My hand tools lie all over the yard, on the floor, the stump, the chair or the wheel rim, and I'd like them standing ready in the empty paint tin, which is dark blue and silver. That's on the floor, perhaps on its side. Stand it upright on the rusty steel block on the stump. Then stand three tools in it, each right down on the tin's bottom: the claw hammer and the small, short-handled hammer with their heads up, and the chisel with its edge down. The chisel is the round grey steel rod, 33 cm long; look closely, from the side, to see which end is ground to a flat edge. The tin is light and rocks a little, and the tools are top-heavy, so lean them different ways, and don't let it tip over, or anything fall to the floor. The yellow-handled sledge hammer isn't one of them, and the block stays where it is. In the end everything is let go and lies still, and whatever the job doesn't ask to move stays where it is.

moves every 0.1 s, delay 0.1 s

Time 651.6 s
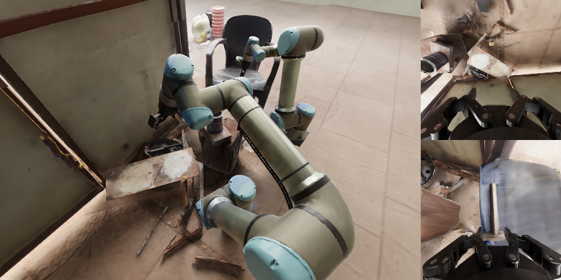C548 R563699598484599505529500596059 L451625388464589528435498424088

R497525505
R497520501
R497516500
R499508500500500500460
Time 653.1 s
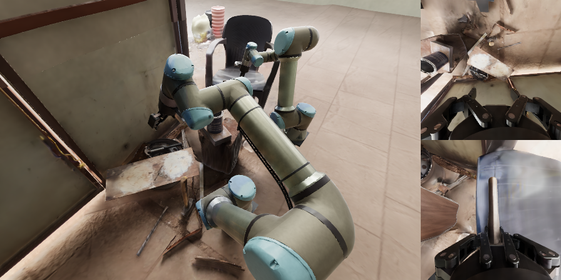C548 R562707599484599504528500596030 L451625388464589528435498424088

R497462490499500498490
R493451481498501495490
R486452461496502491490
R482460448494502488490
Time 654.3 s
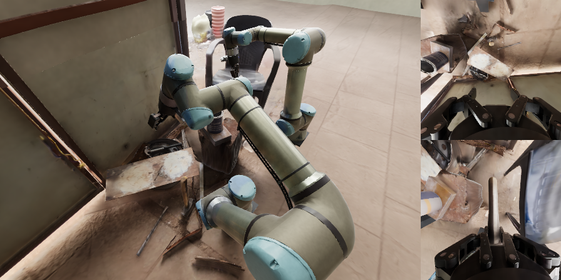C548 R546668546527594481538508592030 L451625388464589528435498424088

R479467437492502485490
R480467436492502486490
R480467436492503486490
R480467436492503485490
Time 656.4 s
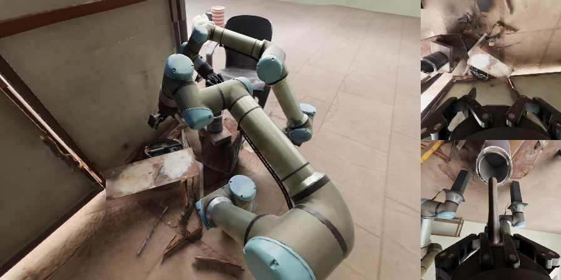C548 R520639468570550449554509583030 L451625388464589528435498424088

hold
hold
hold
R499510500
R498520500501499499490
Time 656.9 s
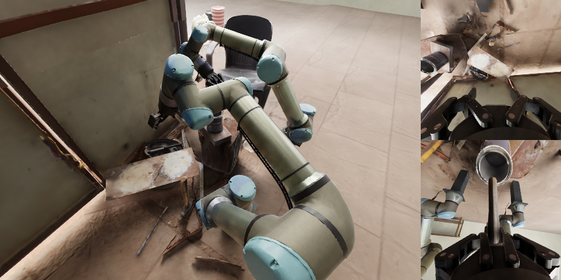C548 R520639468570550449554510583030 L451625388464589528435498424088

R496531500
R495535499
R493539499
R493539498
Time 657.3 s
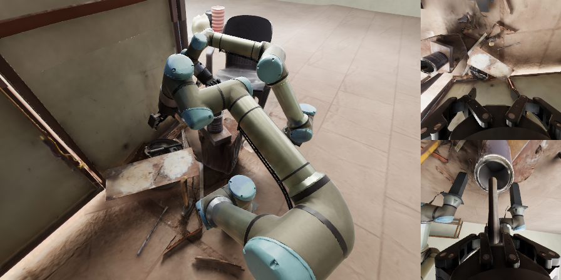C548 R518651468570550450554508584030 L451625388464589528435498424088

R493539498
R493539497
R492538497
R492538497
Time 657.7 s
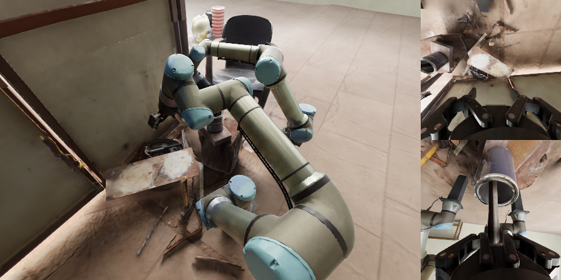C548 R515664467570550450554508584030 L451625388464589528435498424088

R494534498
R495529498
R496521499
R497516499
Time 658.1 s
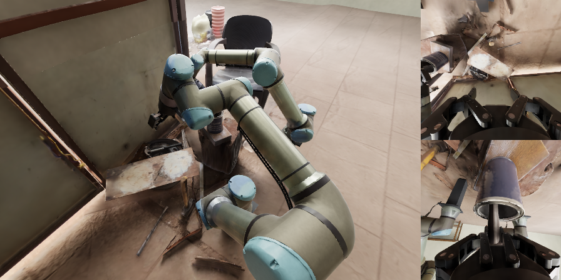C548 R513675466570550450554508584030 L451625388464589528435498424088

R499509499
R500505499
R500503500
R500502500
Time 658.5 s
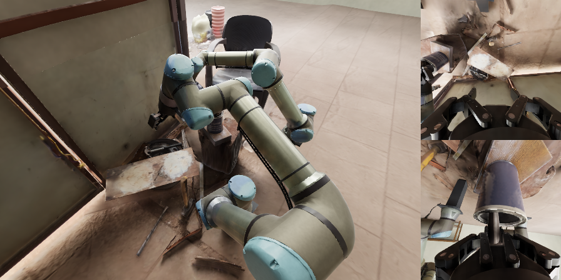C548 R513677466571550450554508584030 L451625388464589528435498424088

R500502500
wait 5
R499500501500500499518 L497510497500497499464
R499500501500500499518 L494520493501494498464
R499499501500500500518 L489539486501488495465
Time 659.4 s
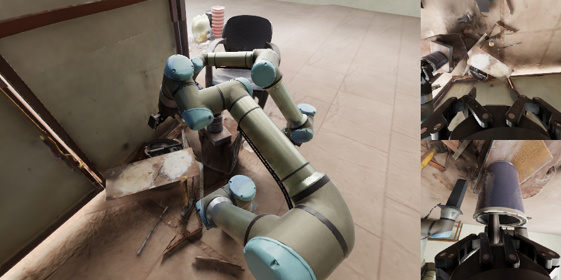C548 R513677466571549450554508584037 L450629387464589527438499422073

R500499500500500500511 L486551482502484493479
R492498505 L482563478502481492494
R484498510 L481566477502480492500
R477491516 L480568477502480492500
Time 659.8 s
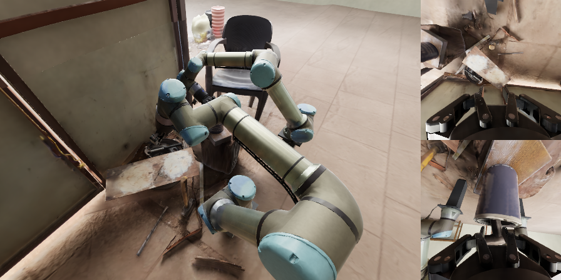C548 R510677467571549450554508584048 L444649380467592522457506410052

R475483518 L481569477502479492500
R489473525500502508500 L481569477502479492500
R505468531500503516500 L481569476502479491500
R535474535499506528500 L481568476502479491500
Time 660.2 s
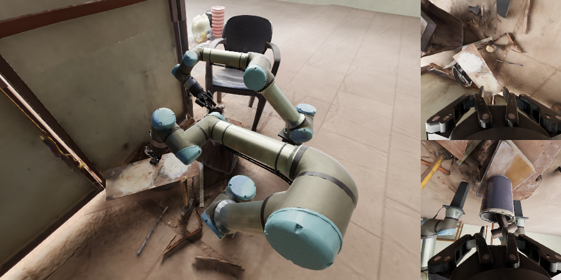C548 R506668476565555448555513583048 L436675372472595516483512402052

R552484534499508534500 L481568476502479491500
R565492534498509538500 L481569476502479492500
R563491534499509538500 L481569476502479492500
R563491535499509538500 L481569476502479492500
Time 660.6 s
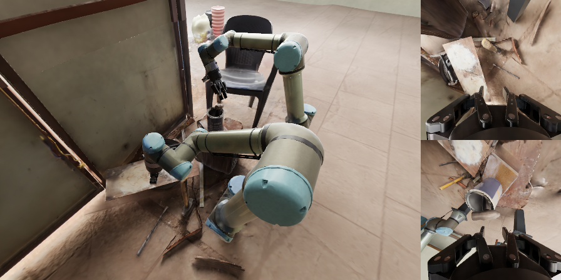C548 R527664489529576442551539577048 L429700363478597512512515402052

R563490535499509538500 L481568477502479491500
R562490535499509538500 L481569477502480491500
R562490535499509538500 L481568477502479491500
R563490535499509538500 L481568477502479492500
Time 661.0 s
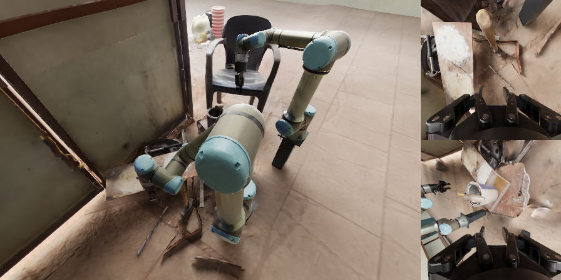C548 R550661501483578440535562570048 L422725354487599510538514409052

R564490535499509538500 L481568476503479492500
R559490533499508536500 L481569477503480492500
R555491531499508533500 L481569477502479492500
R541493523499506525500 L481569477502479492500
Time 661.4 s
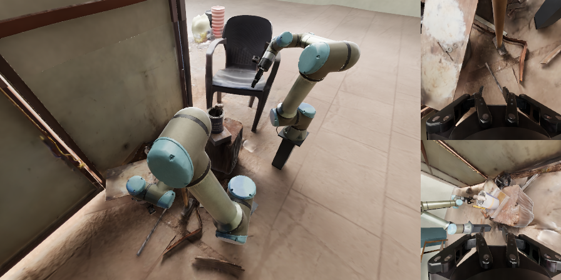C548 R573657513444560442510574567048 L415751346494599510563512423052

R530495516499504517500 L481568477502479491500
R513497508500501508500 L480568476502479491500
R506499504500500503500 L481568477502479491500
L484568479502481493500
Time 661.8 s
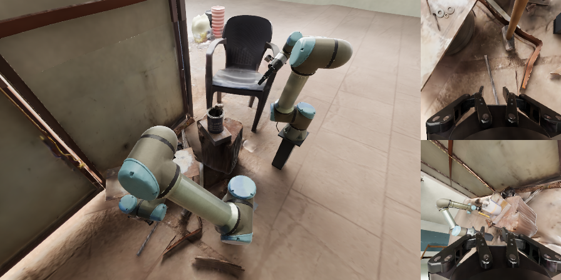C548 R580656517434550444501575566048 L407776337502599512582505443052

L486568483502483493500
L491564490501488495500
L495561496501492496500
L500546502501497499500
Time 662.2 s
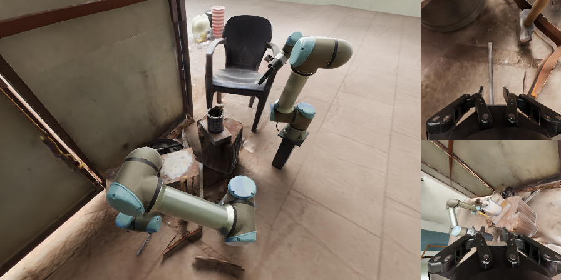C548 R580656517434550444501575566048 L403799333507599515591500458052

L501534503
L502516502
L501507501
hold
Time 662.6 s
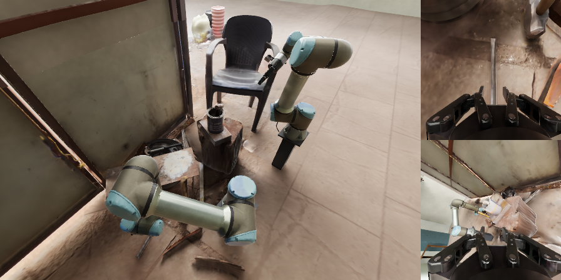C548 R580656517434550444501575566048 L404808334507599515591500459052

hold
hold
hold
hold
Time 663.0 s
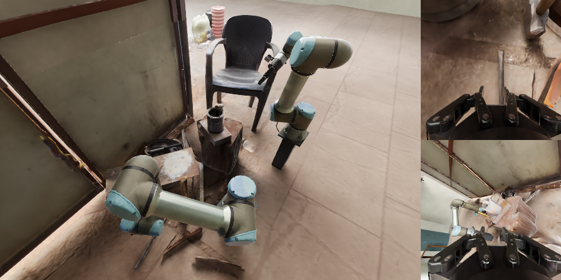C548 R580656517434550444501575566048 L404808334507599515591500459052

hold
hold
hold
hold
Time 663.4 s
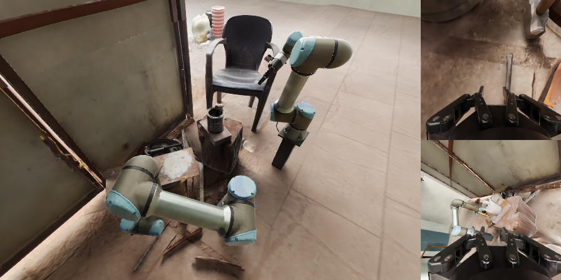C548 R580656517434550444501575566048 L404808334507599516591500459052

hold
L501500493
L502500485501501499500
L503500471502503498500
L503499463503504498500
L503498459503504499500
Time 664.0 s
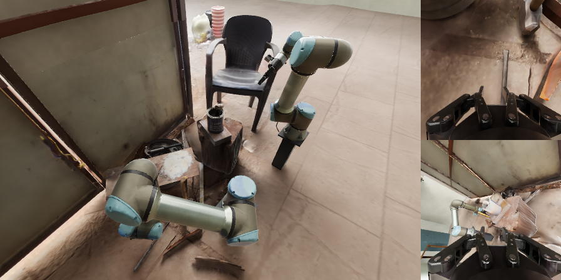C548 R580656517434550444501575566048 L405808325509598517590499456052

L503498460503504499500
L502498469503504499500
L501499476502503499500
L500499489
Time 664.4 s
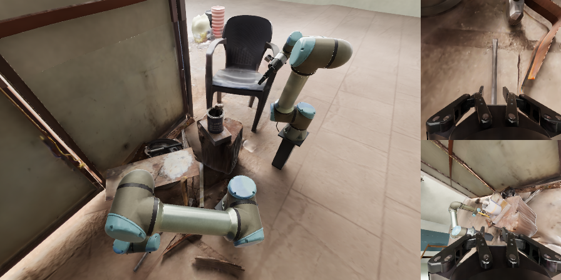C548 R580656517434550444501575566048 L406808313512597520588500452052

L499499494
hold
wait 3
L501508501
L502517504499501501500
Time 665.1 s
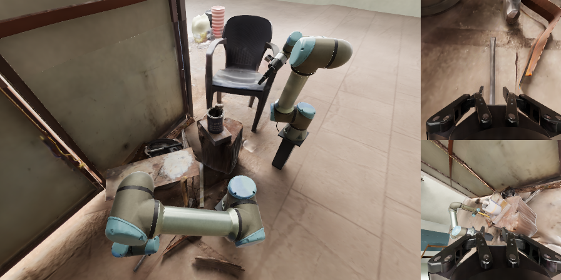C548 R580656517434550444501575566048 L406808312512597520587500451052

L504525506
L504525506
L503520504
L503515503
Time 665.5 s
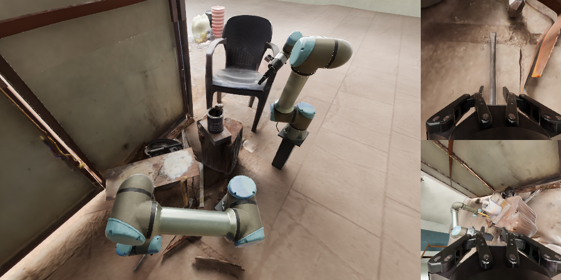C548 R580656517434550444501575566048 L407817314511597520587500451052

L502507502500500500460
L501504501500500500460
L500501501500500500460
L501501501500500500463
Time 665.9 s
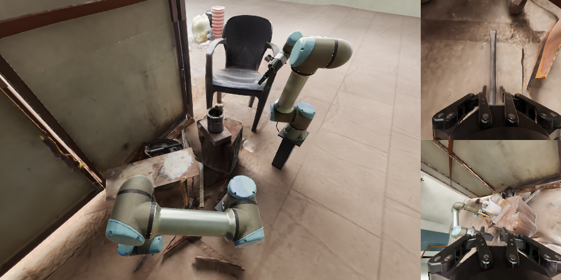C548 R580656517434550444501575566048 L407818314511597519587500451022

L501501501500500500478
L501501501500500500478
L501501501500500499478
hold
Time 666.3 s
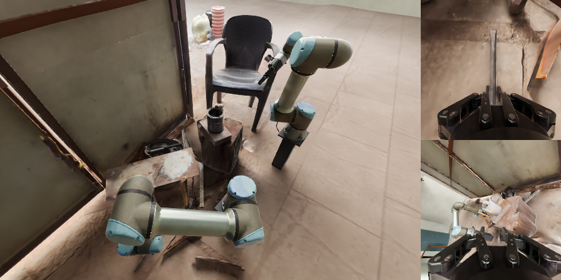C548 R580656517434550444501575566048 L407818314511598519587500451022

L501490500
L501479500
L501460503
L500450506499499499490
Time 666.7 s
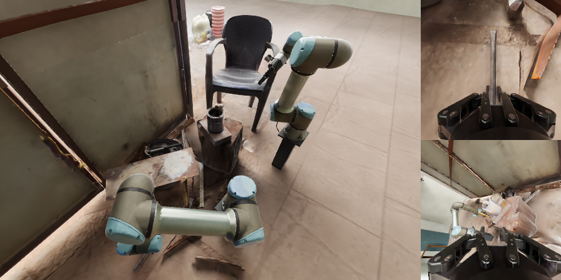C548 R580656517434550444501575566048 L408812314512597519587499451022

L505442517495497494490
L508441525492496490490
L513441537489494486490
L515443541488493485490
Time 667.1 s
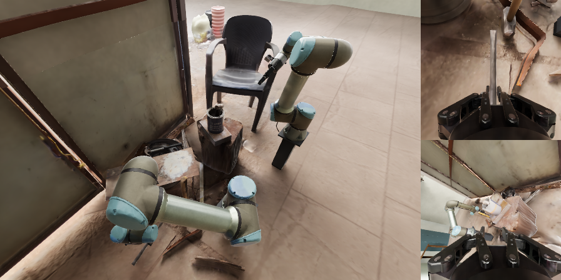C548 R580656517434550444501575566048 L411791322522597512588485456022

L516443545487492483490
L516443545487492483490
L516442545487492484490
L517443545486492485490
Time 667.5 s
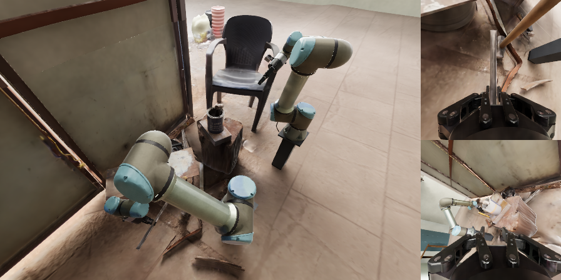C548 R580656517434550444501575566048 L418770339543590499586459470022

L518443544485493487490
L518443545484493489490
L521443543482494492490
L522443543481494494490
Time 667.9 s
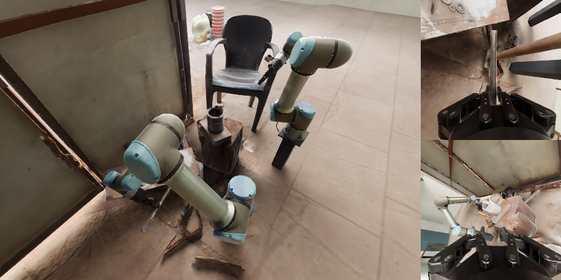C548 R580656517434550444501575566048 L425749355557581486580442488022

L524443541479496497490
L524443541478496499490
L526444540476498502490
L528444540475499504490
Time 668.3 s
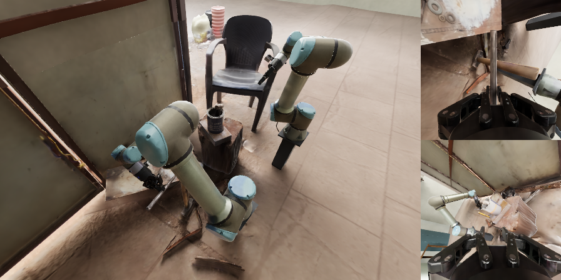C548 R580656517434550444501575566048 L435729370560573467579439509022

L530444538473500506490
L530444537472501508490
L531445537470502510490
L533444537469504511490
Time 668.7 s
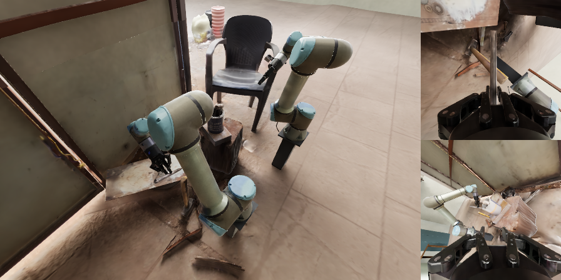C548 R580656517434550444501575566048 L446708384553561441584454528022

L533444536470504512490
L533444536470504512490
L533446537473505512490
L533446537476506511490
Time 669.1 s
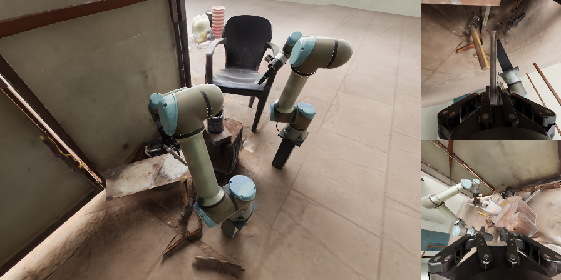C548 R580656517434550444501575566048 L459688398541541419591480536022

L533446538481509510490
L533447538484510510490
L534448539489513509490
L533448539493514509490
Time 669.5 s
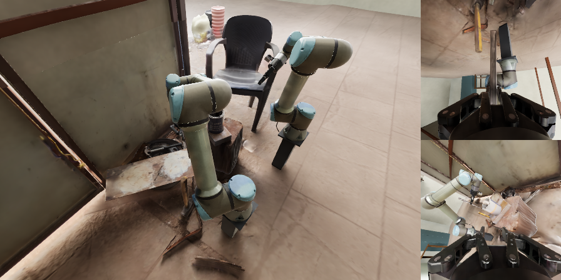C548 R580656517434550444501575566048 L471668412526527407596499527022

L533448540498517508490
L532448540501518507490
L532448540505520505490
L532449541508522504490
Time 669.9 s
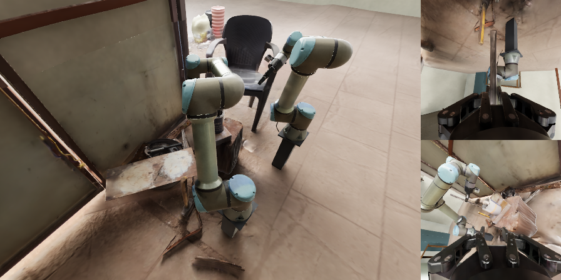C548 R580656517434550444501575566048 L483649427502528404600508504022

L532449541512524504490
L532449542513525503490
L532449542513525503490
L532450542513525502490
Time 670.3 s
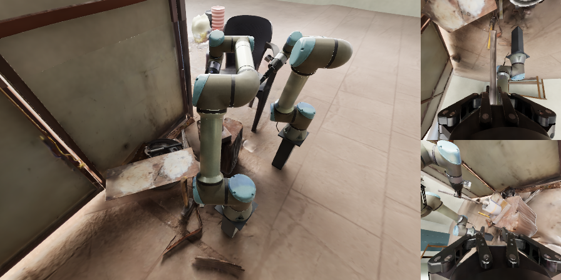C548 R580656517434550444501575566048 L495631443471542414596514475022

L528475537511522502490
L523499534510519502490
L513519521505510501490
L505520509503504500490
